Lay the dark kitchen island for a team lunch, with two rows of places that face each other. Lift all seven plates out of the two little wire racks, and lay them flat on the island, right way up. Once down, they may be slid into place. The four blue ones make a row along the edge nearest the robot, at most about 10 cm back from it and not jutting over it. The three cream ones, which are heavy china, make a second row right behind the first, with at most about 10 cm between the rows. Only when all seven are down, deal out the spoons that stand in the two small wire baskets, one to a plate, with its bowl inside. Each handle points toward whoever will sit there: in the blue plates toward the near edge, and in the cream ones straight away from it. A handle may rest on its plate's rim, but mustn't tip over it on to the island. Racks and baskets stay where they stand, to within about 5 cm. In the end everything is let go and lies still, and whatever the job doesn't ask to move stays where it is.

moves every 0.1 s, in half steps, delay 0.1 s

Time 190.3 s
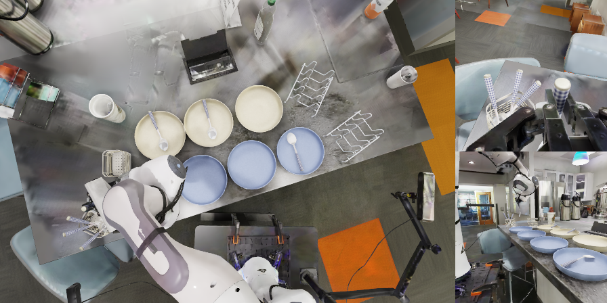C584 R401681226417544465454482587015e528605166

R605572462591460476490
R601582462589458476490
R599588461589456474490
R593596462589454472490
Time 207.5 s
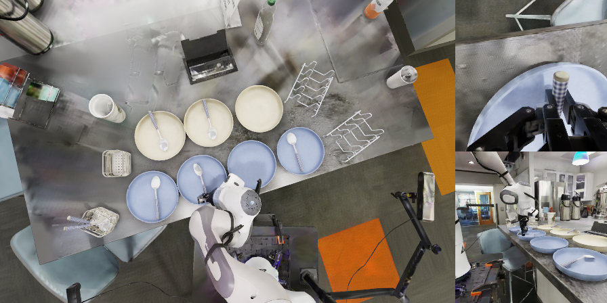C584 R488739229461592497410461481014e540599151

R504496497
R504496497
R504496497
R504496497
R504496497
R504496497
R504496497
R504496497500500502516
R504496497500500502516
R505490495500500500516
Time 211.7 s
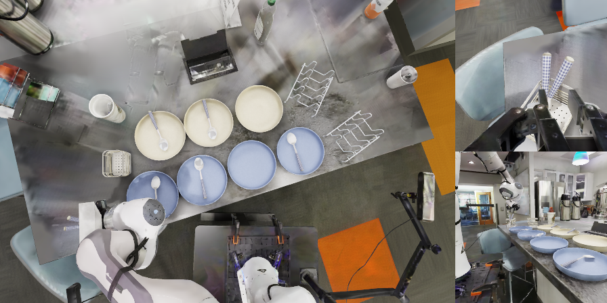C584 R390703209422559479484514598030e521606164

R486512502
R492508503
R501504504
R505500503
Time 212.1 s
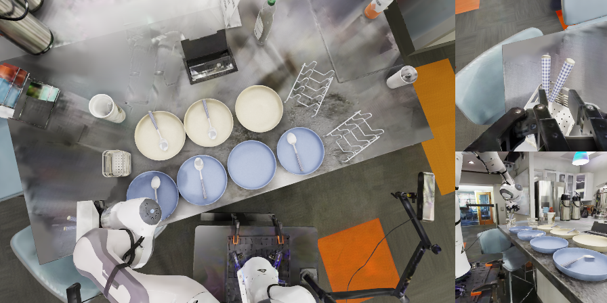C584 R387704209422559478486517598030e520607166

R506498501
R506498499
R506498497
R503498495
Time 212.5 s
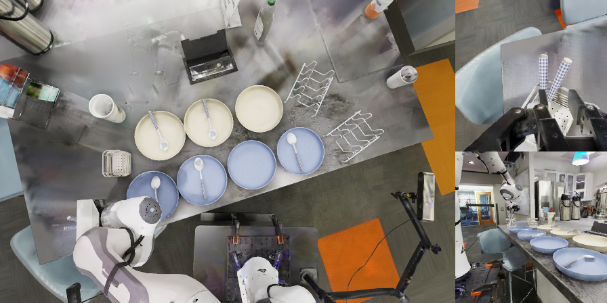C584 R387705210422559479486517598030e519608166

R503496495
R504496497
R504496497
R504496499
R495492495500500502500
R485490492499498504500
R463486485497498507500
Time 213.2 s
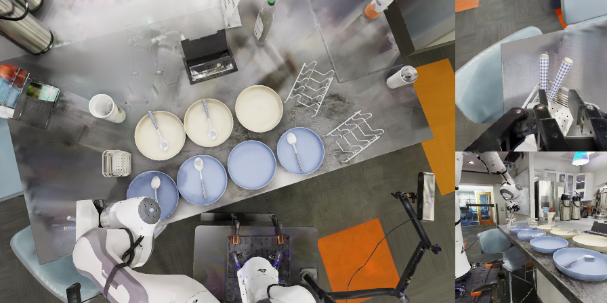C584 R387704209422559479485516598030e519608166

R443484482495496509500
R422490480493496509500
R410498481491496509500
R403512485491498509500
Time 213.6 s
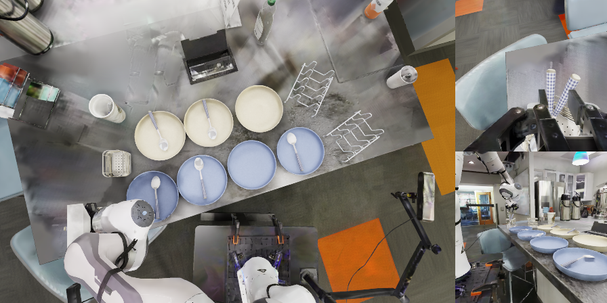C584 R381701206421557477483516597030e517609166

R401520489491498509500
R402530493493498509500
R404536494495500507500
R421540500497500507500
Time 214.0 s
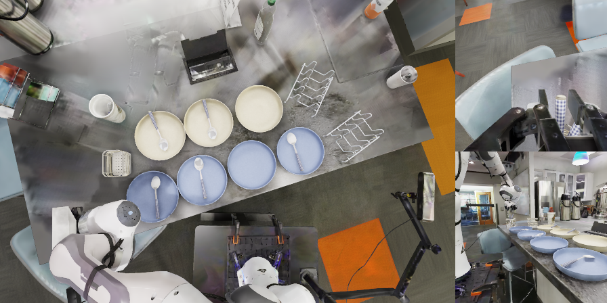C584 R370702202420554473480519596030e511613171

R439542501497502505500
R464540505
R485536508
R497532509
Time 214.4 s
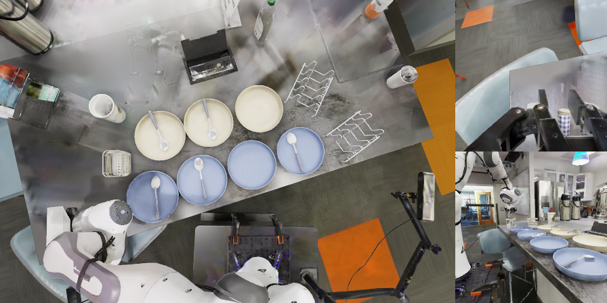C584 R364707201420553472480521596030e506618174

R505528507501500506500
R509528507501502506500
R517532507501502506500
R519534505
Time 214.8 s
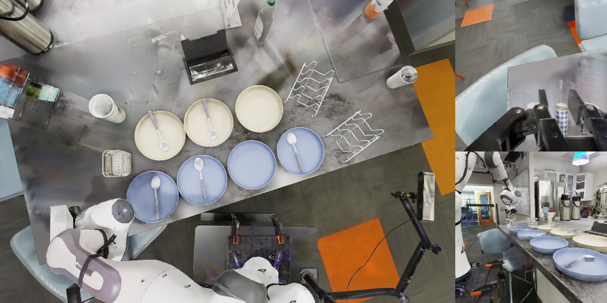C584 R364710202420553472480520596030e506619175

R521532503
R516524500
R512518498
R508512499
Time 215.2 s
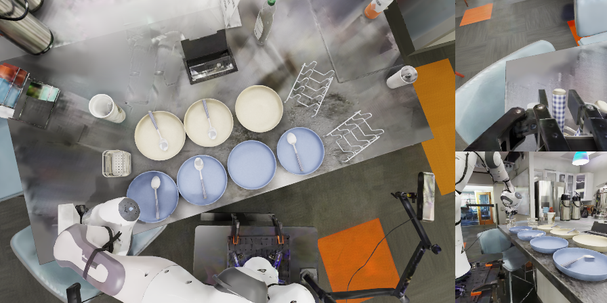C584 R367713202420553472480520596030e506619176

R504510499
R504508499
R504508499
R504508501
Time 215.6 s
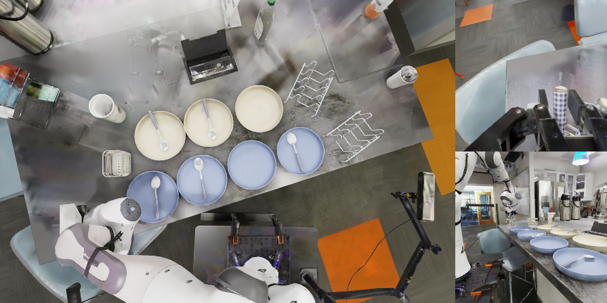C584 R367714202419552472480520596030e506619176

R502508502
R500504502500500502470
R498502500500500500470
R498500500500500500473
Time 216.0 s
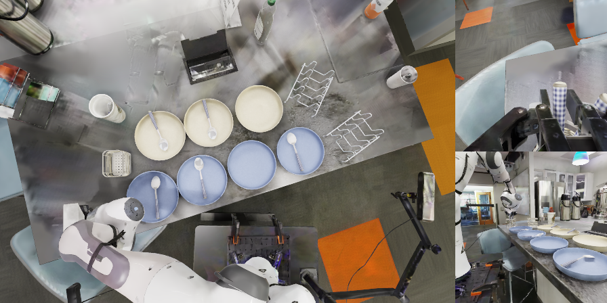C584 R368715202419551472480520596022e507620178

R496498499500500500483
R498498498500500500486
R498498498500500500486
R498498500500500500486
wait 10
R494490501
R492482501
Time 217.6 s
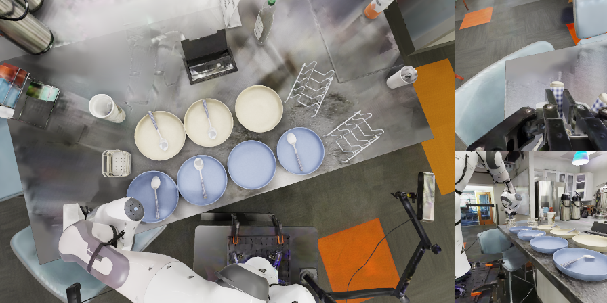C584 R368715202418551472480520596014e507620178

R488466502
R484452502
R482438503
R484430502
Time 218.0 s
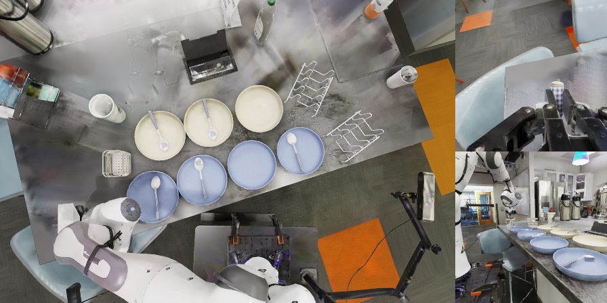C584 R365710203418550473480520596014e507619177

R484424502
R484422502
R479404505
R472386504
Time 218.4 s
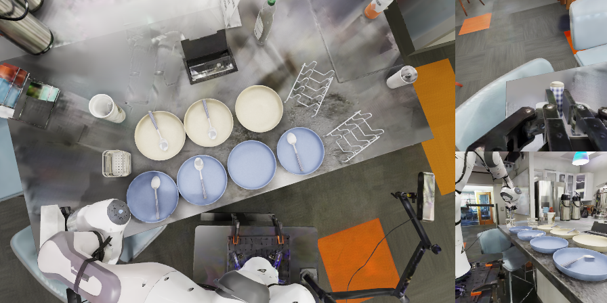C584 R360699204417550474481519596014e507618174

R505394509503490495490
R540410512509482493490
R601442523517470491490
R648466530521460489490
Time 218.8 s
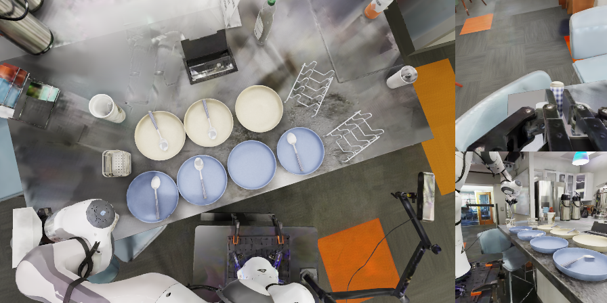C584 R359683206418550472477515596014e510614171

R687490532523454488490
R711506531524450486490
R722520523524448486490
R723526515524448486490
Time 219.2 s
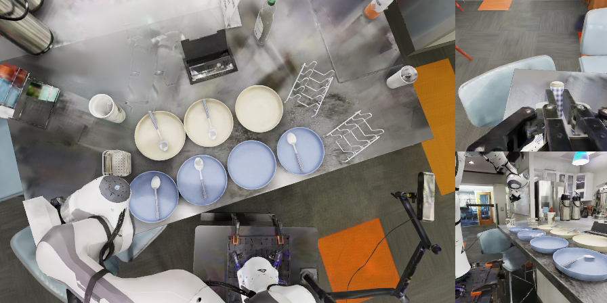C584 R379678213426556462457505590014e519609169

R722532509524448486490
R720534509524448486490
R720536509523448488490
R720538509521448489490
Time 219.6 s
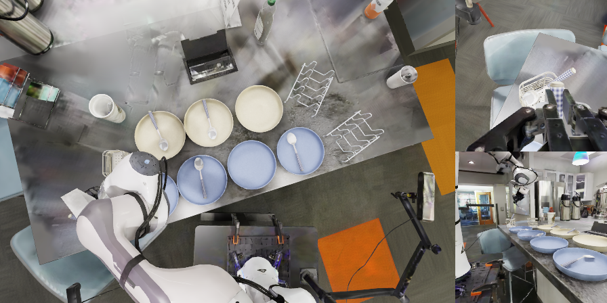C584 R408681219439564453436495577014e528605166

R720540509520448487490
R720542509520450487490
R718542509518450487490
R718542507518450487490
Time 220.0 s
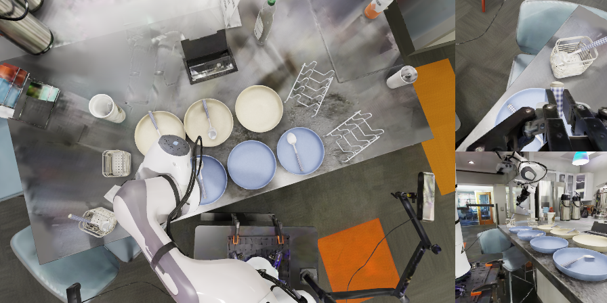C584 R436687224454572449419490558014e533603164

R718542507516452487490
R715544506516452487490
R715544504514452488490
R713546504514454488490
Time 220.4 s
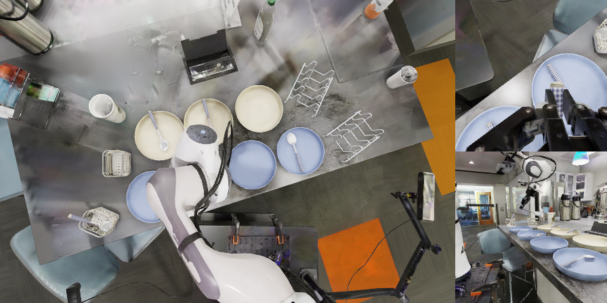C584 R465694230469580449408488537014e537602163

R713548502514454488490
R713548502514454488490
R710552500514454488490
R706554501515456490490
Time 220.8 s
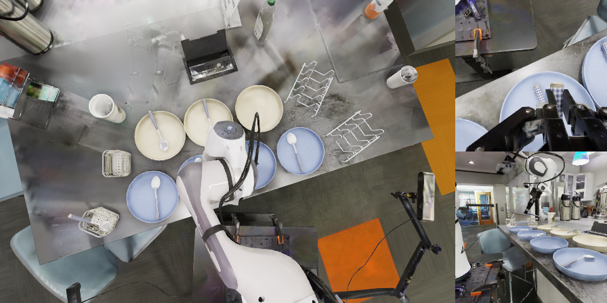C584 R493702235484586451401490514014e540601162

R701562504517458489490
R699568506517458489490
R691580503517456489490
R684586502517456489490
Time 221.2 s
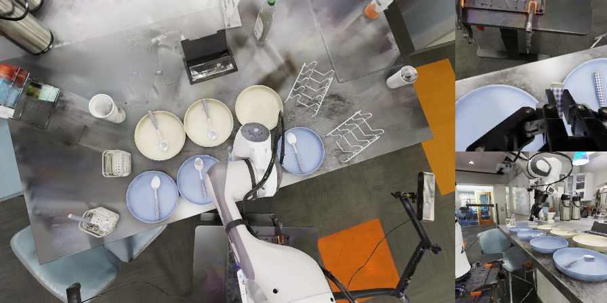C584 R521711240498591458400494493014e543601161

R643596494513462492490
R605604486509470493490
R564598480503480493490
R539592480499486494490
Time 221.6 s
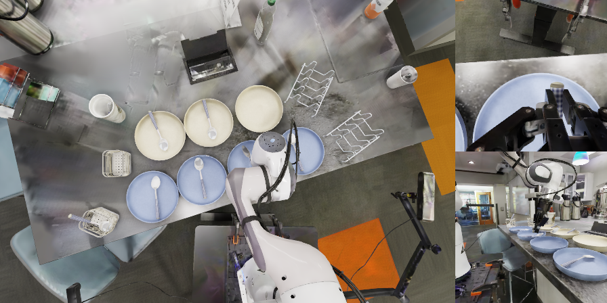C584 R539725243507594466403498476014e545601162

R528572482497490496490
R524556484497494496490
R524538486497494496490
R524526486497496496490
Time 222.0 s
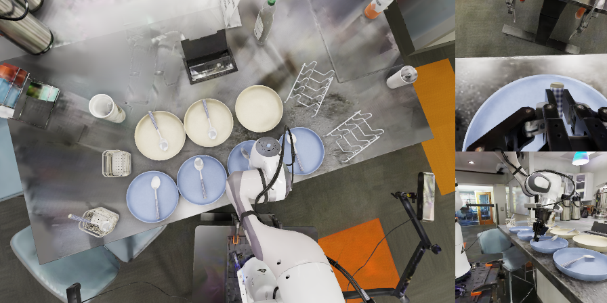C584 R541735242508594467404499473014e545603166

R524514484497496496490
R524510484497496496490
R524506482497496496490
R526506482497496496490
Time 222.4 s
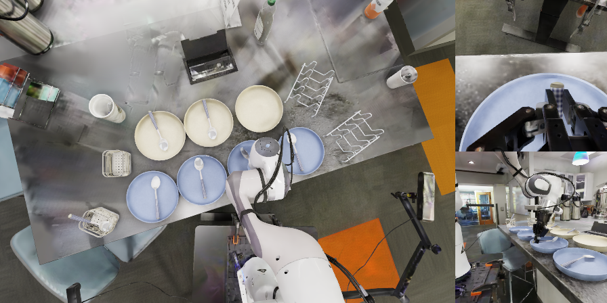C584 R540737242508594467404499473014e545603168

R526506482497496496490
R526506482497496496490
R522506485
R514502488
R507498493
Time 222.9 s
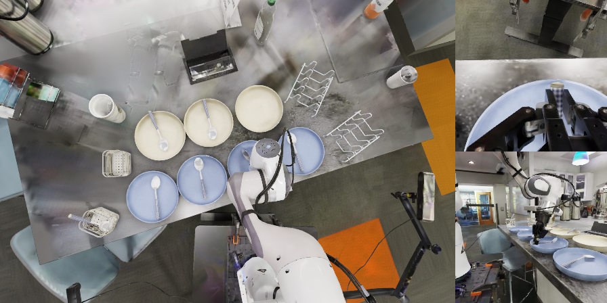C584 R543738241510594466404500472014e545603168

R502496498
R500496498
R500496498
R500496498
R500496498
hold
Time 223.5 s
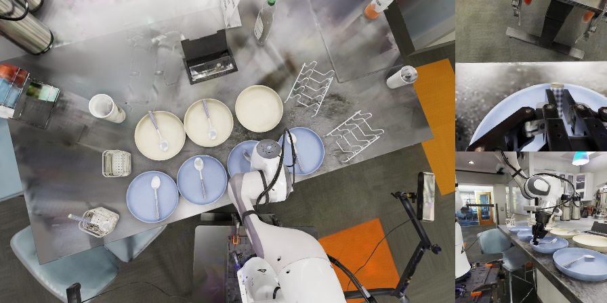C584 R544738240510593466404500471014e545603167

hold
hold
hold
hold
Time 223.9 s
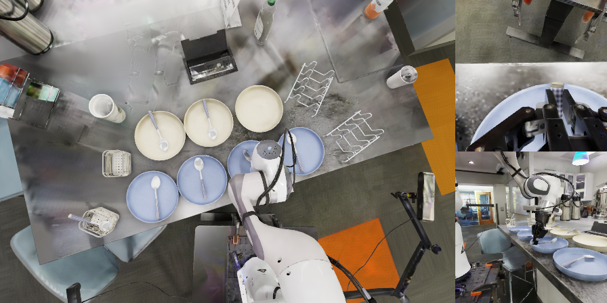C584 R544738240510594466404500471014e546603167

hold
R498500502500500500516
R498500502500500500516
R499492504500500500516
R499484504500500500507
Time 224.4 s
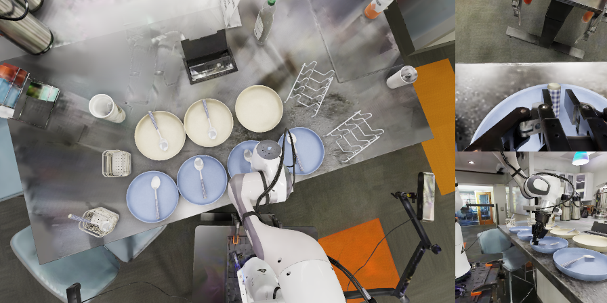C584 R544738240510594466404500471026e546603166

R496456511
R495430517
R476412514490512502500
R457402509481522505500
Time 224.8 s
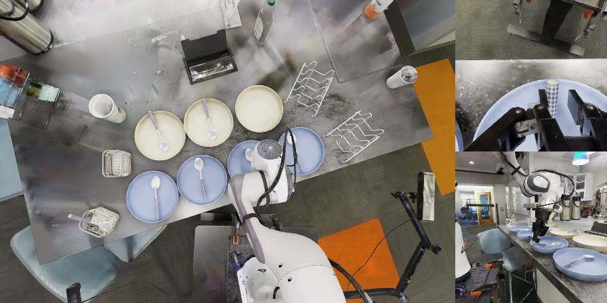C584 R543733242510594468404500471030e546602165

R405412500473540508524
R359428493467554509524
R325446490464558505521
R308462489462558502511
